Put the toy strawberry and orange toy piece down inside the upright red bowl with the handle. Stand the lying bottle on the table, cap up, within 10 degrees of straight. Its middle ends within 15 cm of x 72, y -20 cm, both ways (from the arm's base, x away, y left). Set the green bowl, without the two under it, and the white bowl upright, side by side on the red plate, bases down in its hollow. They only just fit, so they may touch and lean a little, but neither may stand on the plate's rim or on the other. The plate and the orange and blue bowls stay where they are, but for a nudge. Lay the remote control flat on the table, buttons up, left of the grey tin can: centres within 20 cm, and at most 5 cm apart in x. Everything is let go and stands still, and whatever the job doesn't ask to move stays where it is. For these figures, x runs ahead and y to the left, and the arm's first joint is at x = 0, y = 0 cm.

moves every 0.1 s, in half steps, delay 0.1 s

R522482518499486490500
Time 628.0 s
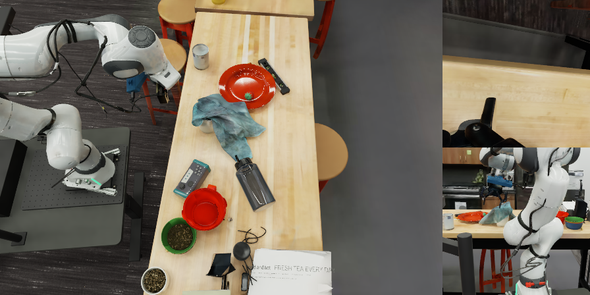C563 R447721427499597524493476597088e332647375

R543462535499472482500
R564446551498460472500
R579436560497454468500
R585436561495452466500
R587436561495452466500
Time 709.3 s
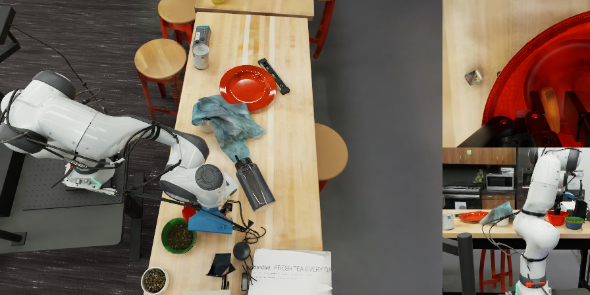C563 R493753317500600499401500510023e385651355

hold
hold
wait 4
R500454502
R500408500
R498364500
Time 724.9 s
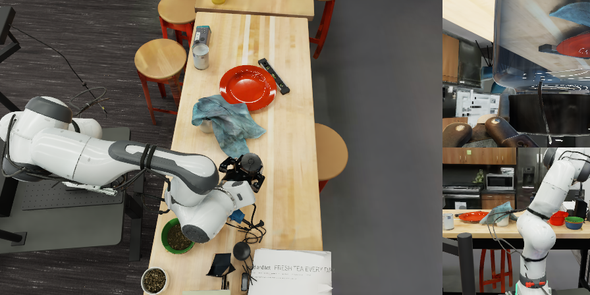C563 R526716350547546575416498554068e385658339

R498510500496506498490
R496510500
R494508500
R494504500
hold
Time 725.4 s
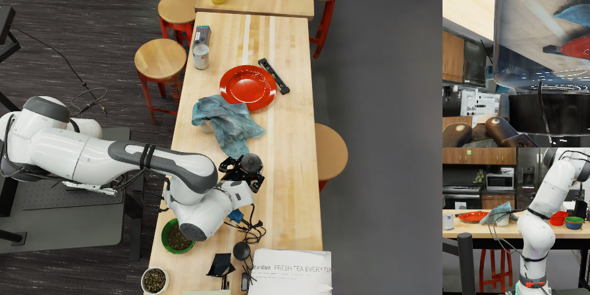C563 R526717350549545574417500556068e384657340

hold
hold
hold
hold
hold
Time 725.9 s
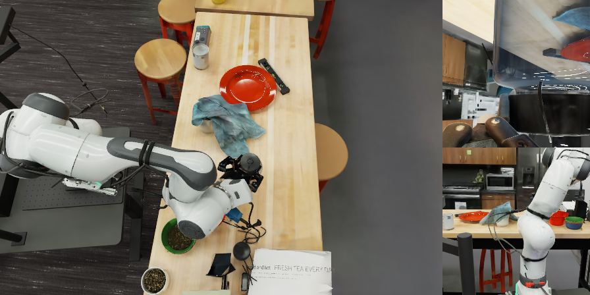C563 R525717351549547573417500556068e383656341

hold
hold
R502500500502500500519
R502500500502498500520
R502500500502498500519
R500504500500498502513
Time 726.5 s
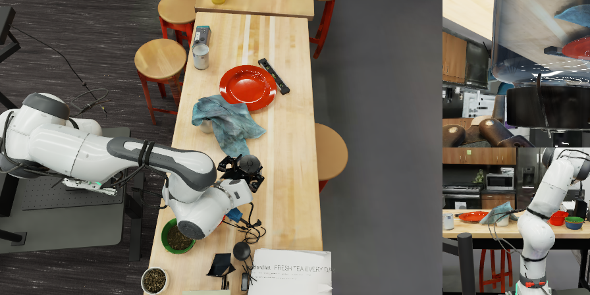C563 R526716350550546573417500556079e383656341

R498510502
R496512504
R496512504
R496512504
R496512502
R496510500
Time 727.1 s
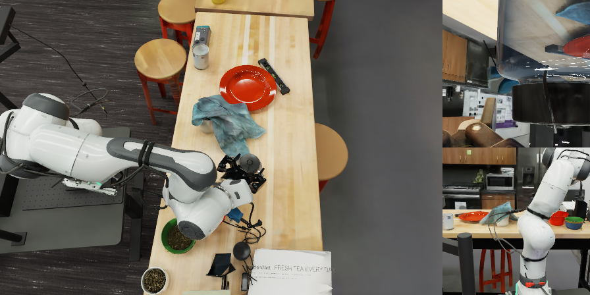C563 R526716351550546573417501556088e383656341

R496506498
R498504498
R484486475
R470470454
R459456435
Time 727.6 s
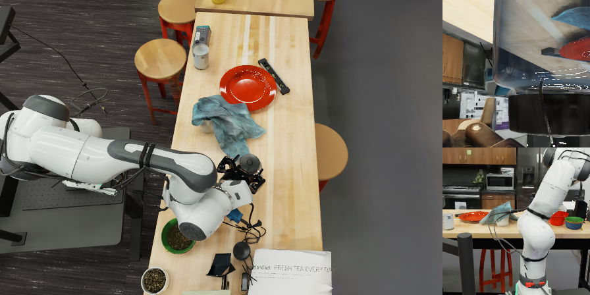C563 R525717350549546574417499555088e383657340

R463460443
R457460439496504502500
R451462440494504504500
R443460434493506507500
R456468449493506507500
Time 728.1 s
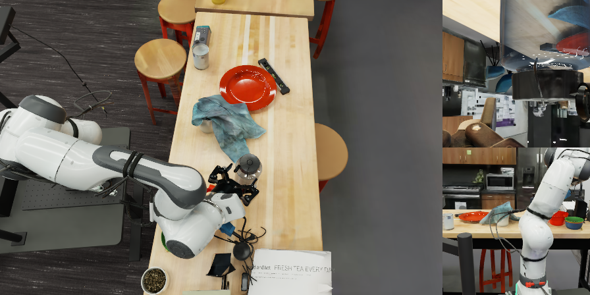C563 R518711339549546574417498555088e380656340

R448476448487510513500
R442484447483512517500
R437488445480514522500
R429496442476520528500
R423504442473524532500
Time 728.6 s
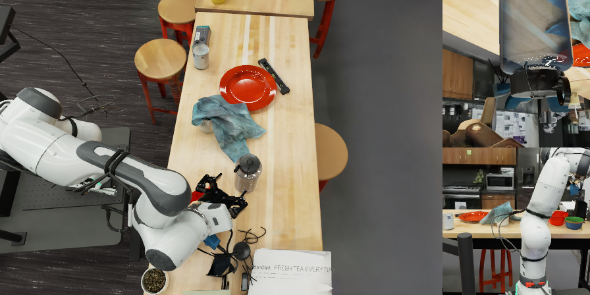C563 R509708328548554569420495560088e376652345

R419514446469526537500
R416524451467528539500
R416528455465530541500
R416532455465530541500
R416532455467530541500
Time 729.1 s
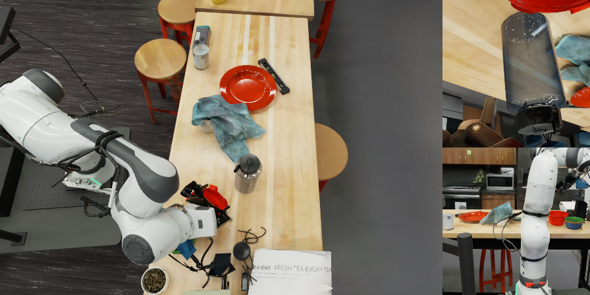C563 R497709318543574551432490572088e375647357

R416532453467530539500
R416532451469530539500
R418532448469530539500
R420530448469530539500
R420530450469530537500
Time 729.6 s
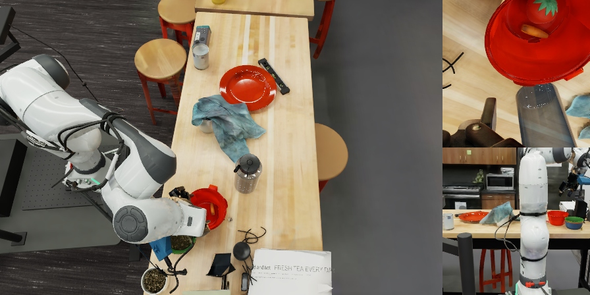C563 R483714308528591529448489585088e375645369

R426528454471528534500
R435526459472524530500e501498538
R445524464476520526500
R466518477483514515500
R475516484487512511500
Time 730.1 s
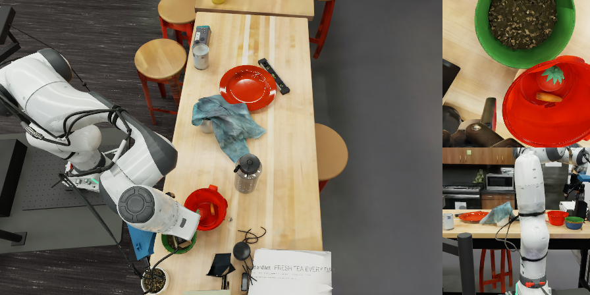C563 R471718300511599511463493593088e375644374

R479514486487510511500
R481514485487508511500
R483514487489508509500
R485514491491506507500
R487514491491506507500
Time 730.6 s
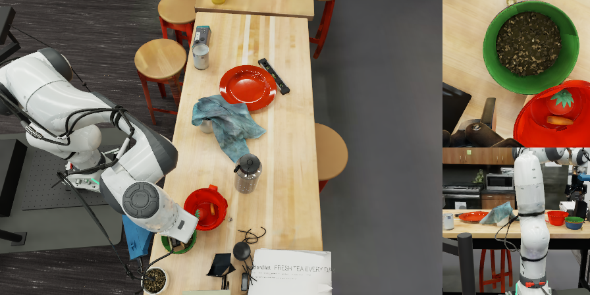C563 R467719297504600505469496595088e375644375

R485514491491506509500
R489512493491506507500
R496510498492504505500
R500510502
R502508504
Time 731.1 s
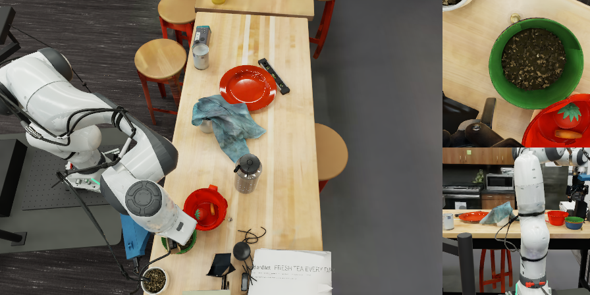C563 R464720295500600502472498596088e375644375

R502508504
R502508504
R502508502
R502506498
R502504494
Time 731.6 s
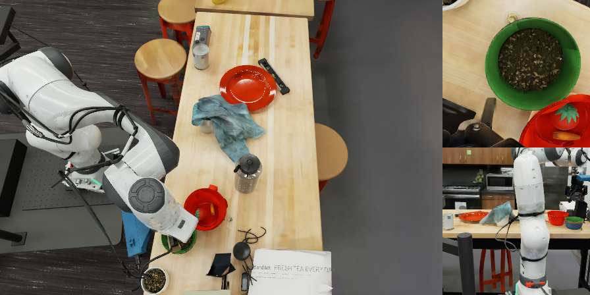C563 R464720296499600501472498596088e375644376

R502502494
R502500496
hold
hold
hold
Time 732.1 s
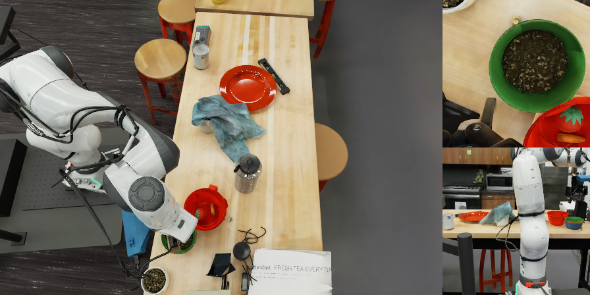C563 R464721295499600500473500596088e376644377

hold
R502528502502490498462
R502558502502482498462
R502584502502474500465
R502600504504472500475
R504600504504472500486
